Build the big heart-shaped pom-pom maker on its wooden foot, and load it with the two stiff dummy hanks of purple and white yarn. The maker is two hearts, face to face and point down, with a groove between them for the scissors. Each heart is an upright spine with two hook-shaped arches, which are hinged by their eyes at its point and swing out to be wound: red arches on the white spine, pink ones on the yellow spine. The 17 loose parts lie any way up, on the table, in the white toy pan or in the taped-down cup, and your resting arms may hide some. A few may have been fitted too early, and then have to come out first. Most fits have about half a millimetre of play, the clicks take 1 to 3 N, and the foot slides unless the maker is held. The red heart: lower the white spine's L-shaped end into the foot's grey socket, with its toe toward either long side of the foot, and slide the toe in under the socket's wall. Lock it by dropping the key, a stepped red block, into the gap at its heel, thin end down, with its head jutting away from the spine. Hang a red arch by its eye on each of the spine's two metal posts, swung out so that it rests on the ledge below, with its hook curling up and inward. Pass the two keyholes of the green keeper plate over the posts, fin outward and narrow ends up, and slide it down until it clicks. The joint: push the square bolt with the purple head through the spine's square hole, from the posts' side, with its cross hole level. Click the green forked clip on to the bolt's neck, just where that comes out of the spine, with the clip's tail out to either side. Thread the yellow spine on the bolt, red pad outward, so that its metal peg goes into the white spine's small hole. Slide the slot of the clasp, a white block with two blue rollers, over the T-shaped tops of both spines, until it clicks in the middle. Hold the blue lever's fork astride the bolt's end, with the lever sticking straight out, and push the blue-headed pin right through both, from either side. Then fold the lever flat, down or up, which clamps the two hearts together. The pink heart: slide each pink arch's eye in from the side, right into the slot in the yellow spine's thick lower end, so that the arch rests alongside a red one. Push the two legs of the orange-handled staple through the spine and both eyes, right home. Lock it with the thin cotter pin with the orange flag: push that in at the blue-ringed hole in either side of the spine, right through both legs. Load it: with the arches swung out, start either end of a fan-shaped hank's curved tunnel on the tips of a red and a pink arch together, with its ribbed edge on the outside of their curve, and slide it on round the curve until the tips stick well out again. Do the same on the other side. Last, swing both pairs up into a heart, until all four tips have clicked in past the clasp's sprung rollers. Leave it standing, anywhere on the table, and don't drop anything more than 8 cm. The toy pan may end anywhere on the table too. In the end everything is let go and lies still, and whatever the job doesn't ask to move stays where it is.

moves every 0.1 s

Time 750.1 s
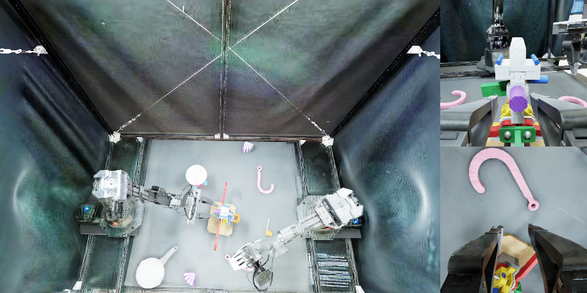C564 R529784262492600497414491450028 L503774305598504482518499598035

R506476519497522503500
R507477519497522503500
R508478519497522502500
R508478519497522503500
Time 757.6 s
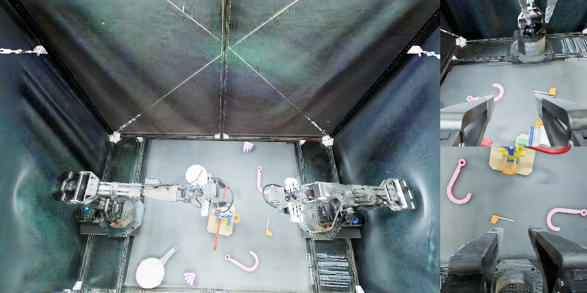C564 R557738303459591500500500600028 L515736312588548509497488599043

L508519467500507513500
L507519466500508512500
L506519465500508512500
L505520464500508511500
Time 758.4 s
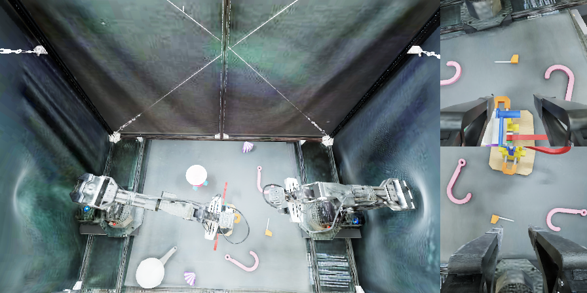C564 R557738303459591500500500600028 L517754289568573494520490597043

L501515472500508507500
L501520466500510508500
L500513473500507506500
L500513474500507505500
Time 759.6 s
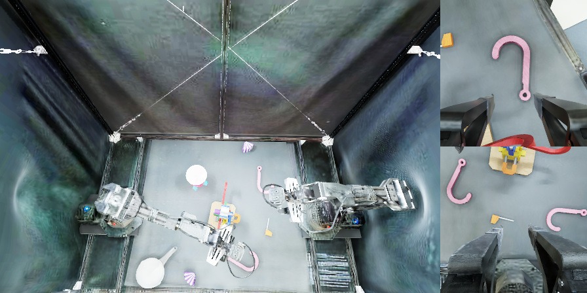C564 R557738303459591500500500600028 L516779264544587479546498589043

L506523483499505502500
L506526483499505502500
L505519485499504501500
L506514489
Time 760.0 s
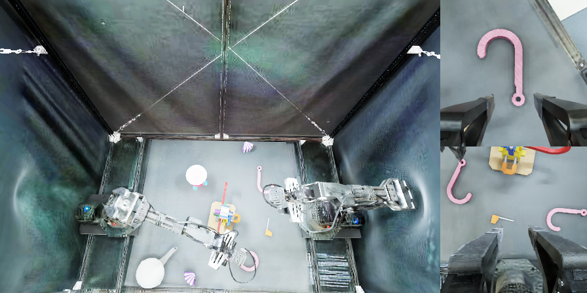C564 R557738303459591500500500600028 L517789260539589476550501586043

L506512492
L506510495
L505507496
L503504497
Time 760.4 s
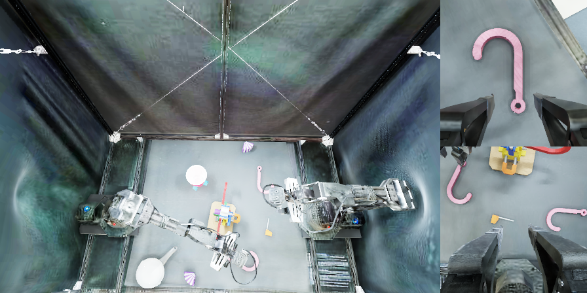C564 R557738303459591500500500600028 L519794259540588476551501586043

L502503497
L500504498
L500505498
L499504499
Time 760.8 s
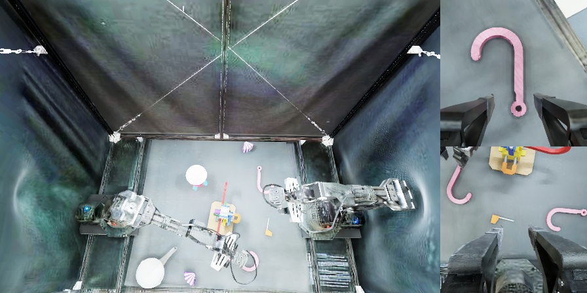C564 R557738303459591500500500600028 L520797259540588476551501586043

L499504499
L499504498
L499502499
hold
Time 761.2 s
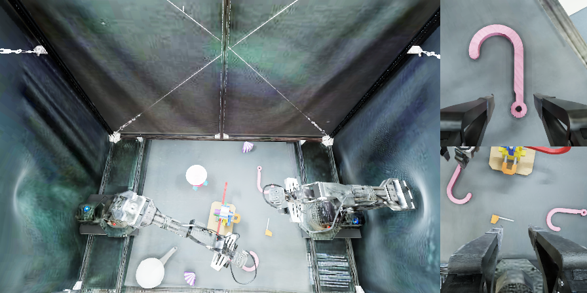C564 R557738303459591500500500600028 L520799259540588476551501586043

L499498499
L499497499
L499497499
L499497499
L499496499
L499497499
L500496498
L500496498
L499496499
L499496499
L500496498
L499496499
L503504495
L507512492
L510515489
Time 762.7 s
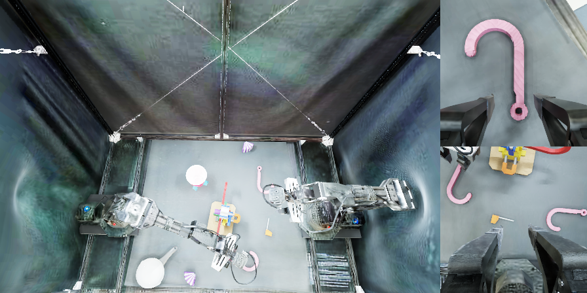C564 R557738303459591500500500600028 L520803259539589476551501586043

L512510487
L510506489
L509503491
L509501493
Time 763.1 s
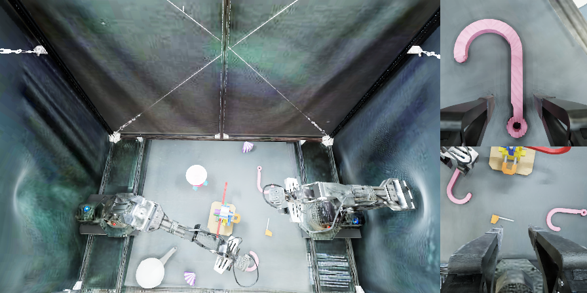C564 R557738303459591500500500600028 L523809256539589476551501586043

L508500493
L507500493
L507499493
L507499493
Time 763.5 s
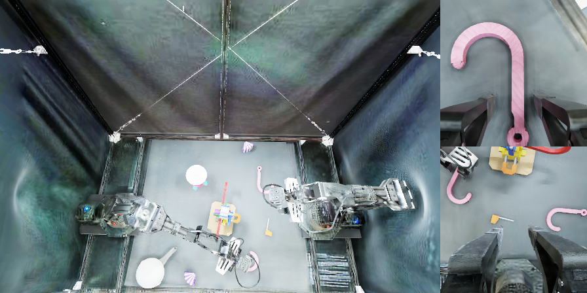C564 R557738303459591500500500600028 L525810255540588476551501586043

L505501494
L502500495
L501499497
L499500497
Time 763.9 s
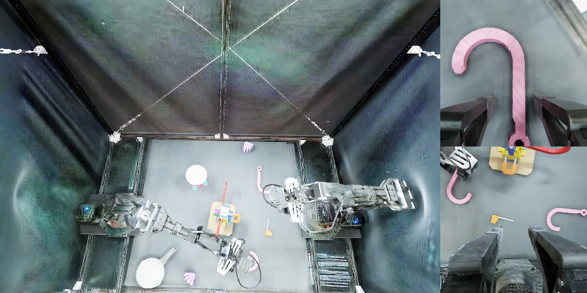C564 R557738303459591500500500600028 L526810255541588475551500586043

L499500496
L499501497
L499501497
L498501496
L498501496
L498500497
L498500497
L497501497
L498500496
L498501497
L498500497
L498501497
L498500496
L498500497
L498500496
L498500497
L498501497
L498500497
L498501498
L498501497
L498502497
L497503496
L497504497
L496504497
L496503497
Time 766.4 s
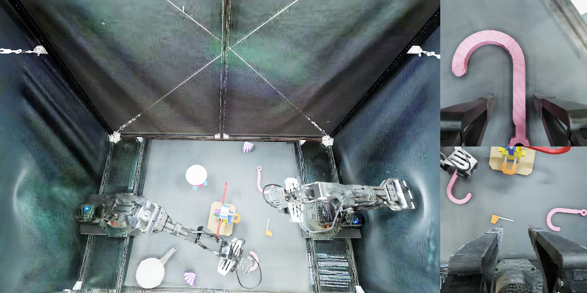C564 R557738303459591500500500600028 L527810255542587475551500586043

L496503497
L495504497
L495504498
L496504498
L495504497
L495504497
L495504497
L495504497
L495504498
L495504497
L494505497
L492507496
L492507497
L493506497
L493506498
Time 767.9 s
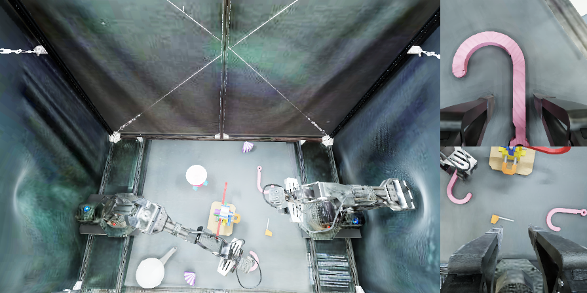C564 R557738303459591500500500600028 L527811254543587475551499586043

L492506496
L492506497501501503500
L493505497
L492506496
L492506497
L493506497
L493506497
L493506497
L493506497
L493506497
L492507497
L491508498
L492507496
L492507497
L492507497
L492507497
L492506496
L493506497
L492507497
L492507497
L492506496
L493506497
L493506497
L493506497
L493506497
L492507497
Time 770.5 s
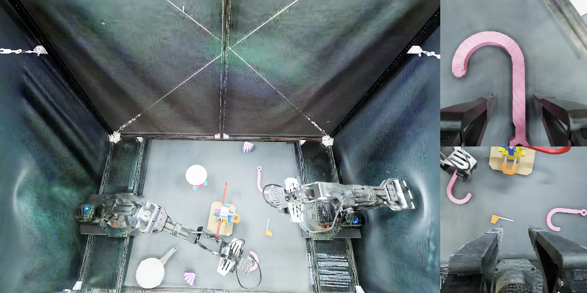C564 R557738303459591500500500600028 L527811254543587475551499586044

L492507497500500502460
L492507497500500502460
L492507497500500503470
L489508495500501504488
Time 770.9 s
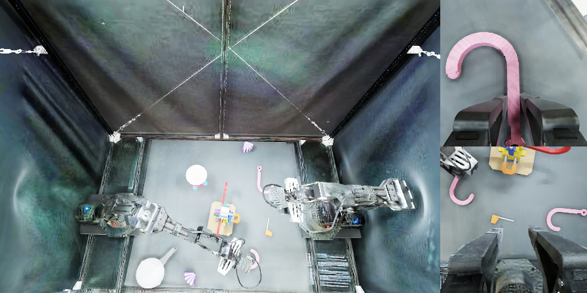C564 R557738303459591500500500600028 L527810255543587476551499586013

L490507496500501503488
L491506496500501503488
L492506496
L491506496
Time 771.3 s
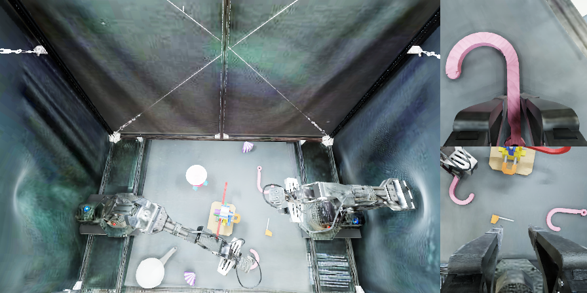C564 R557738303459591500500500600028 L527810255543587475550500586013

L491506495
L492506496
L491506496
L491507496501501503490
L491506495
L491506495
L491507496
L491506496
L492506496
L492506496
L492506496
L491507496
L491492496
L491477496
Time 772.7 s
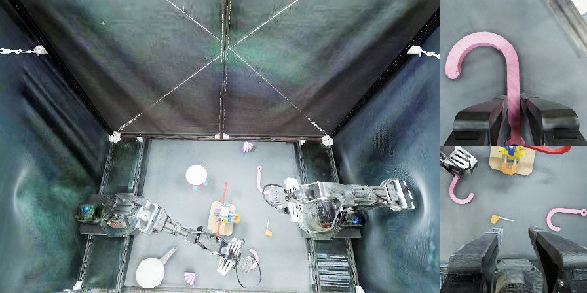C564 R557738303459591500500500600028 L526810255541588476551500586013

L493477496
L498467495502505498490
L501457494504508494490
R502490511501502502514 L502455493506511493490
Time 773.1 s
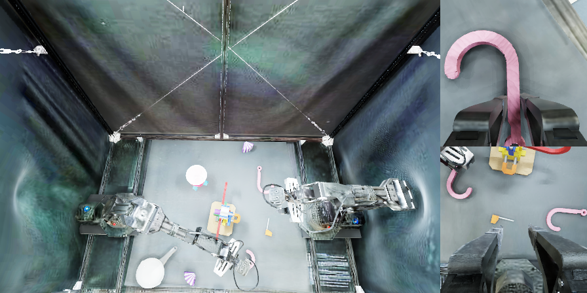C564 R557738303459591500500500600028 L522808254535591478554499584013

R504479522502504505514 L503458493507512492490
R505471530502505507508 L502463493507513492490
R503478521501503506500 L504469495504509493490
R500475516502499509500 L504466495505510493490
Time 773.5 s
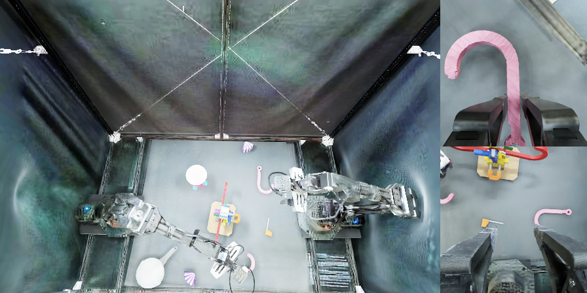C564 R558730311453588504504497600041 L520802253535592482566490574013

R497467513504494513500 L502463496508513492490
R496471512504495512500 L502464495506511492490
R492474506504493513500 L502462494507513492490
R488475499505489515500 L501460495510515492490
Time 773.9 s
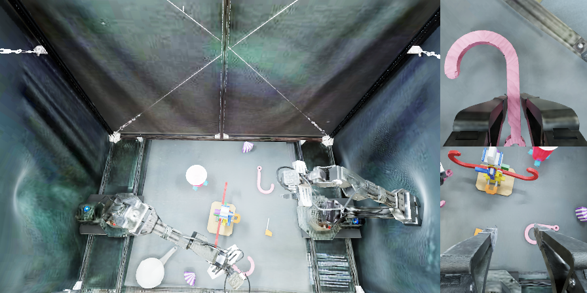C564 R557722315440580504495492600041 L519797253536592486576480562013

R485473495506487516500 L500456496512517491490
R483474494507487517500 L499454495512517491490
R481477489507486516500 L499453496512517491490
R480479488506487516500 L498453498513517491490
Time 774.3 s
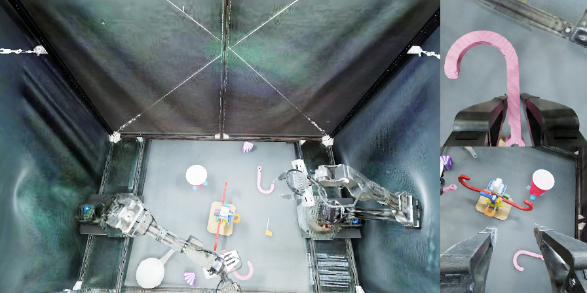C564 R551712312425566500482480596041 L517789252538592494586467539013

R480482485506487516500 L498452499513517491490
R480484482506486516500 L498452499513516491490
R479485479506486516500 L498451501513516491490
R478486479506487516500 L497450501514516491490
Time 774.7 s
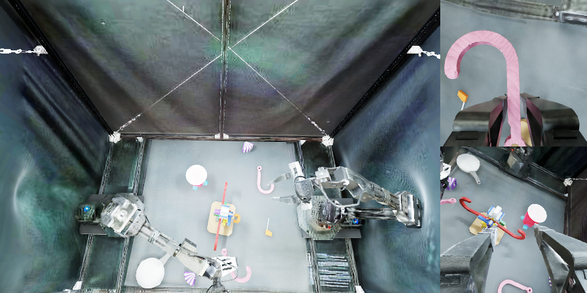C564 R545706307414550493472465590041 L515779253542591502590458513013

R478486476506487517500 L497449502514515491490
R478487475505488517500 L496447502514515491490
R478488474505489517500 L495448502515514491490
R478490474505490518500 L495447503515514491490
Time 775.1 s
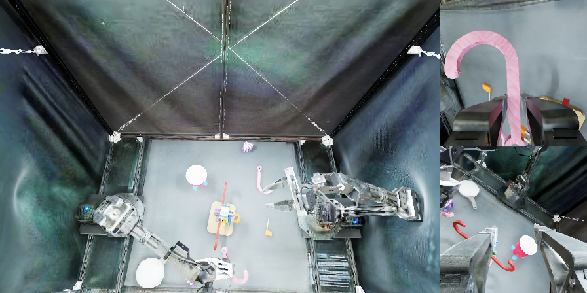C564 R537700299406531484470450581041 L512768254548587512588454487013

R478492472505491519500 L494446505515513492490
R477495471505492519500 L493445506516513492490
R476504470506495518500 L493444508516512492490
R475512469506498518500 L491442508516512491490
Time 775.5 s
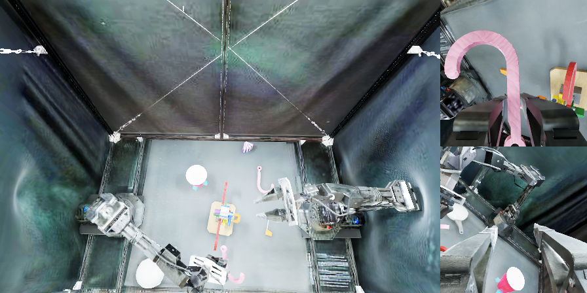C564 R530698290403510479478436574041 L510755256555581522581455462013

R478520469508500516500 L490443508516511492490
R481526471509502514500 L489444509516510492490
R487522479507502509500 L493454507510506493490
R491525480506503506500 L492456508509505494490
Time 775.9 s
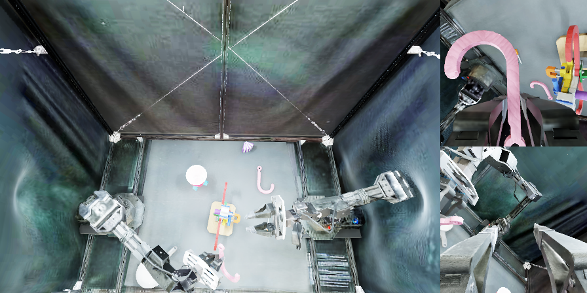C564 R524706281402496480490425566041 L506743258561574530574461445013

R492529478507503506500 L492456510511505494490
R493531475507502507500 L490454510511506494490
R495531473508499507500 L493465507506504495490
R497529471509497508500 L497476504502501496490
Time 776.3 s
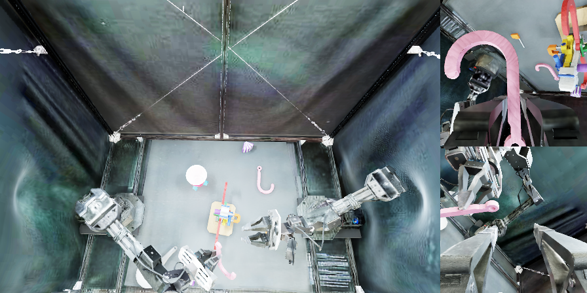C564 R521716273402490482498419558041 L504734260564568534570467436013

R498531469509496507500 L499483503499500496490
R500520477506496505500 L499485503499500497490
R500520476504494503500 L499486502499500497490
R499523473504492503500 L499486502499500497490
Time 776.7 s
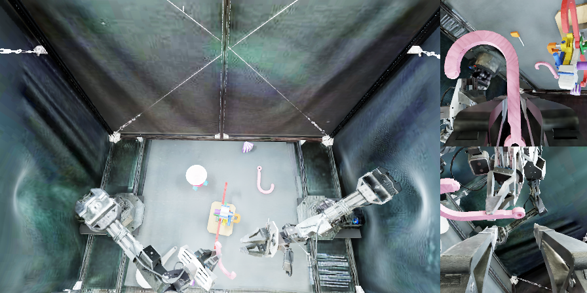C564 R520724265404485476500414551041 L504733261565568535570467436013

R500527470505490503500 L499486501499500497490
R501520476504492502500 L499486501498501497490
R501517481502493501500 L499485501498501497490
R502517483501492499500 L500486501498500497490
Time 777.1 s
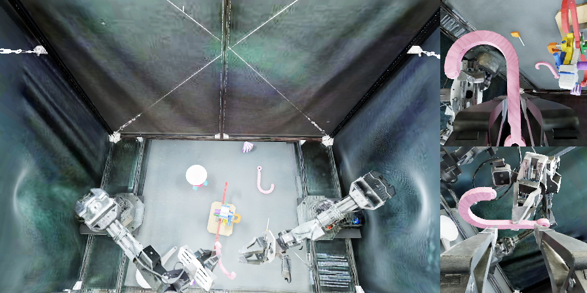C564 R520731257407485467498412547041 L504733261565568535569467436013

R502516484500493499500 L500487501499500497490
R501514488500494499500 L499487502499500497490
R501511491500495499500 L500487502499500497490
R501509493500496499500 L499487502498500497490
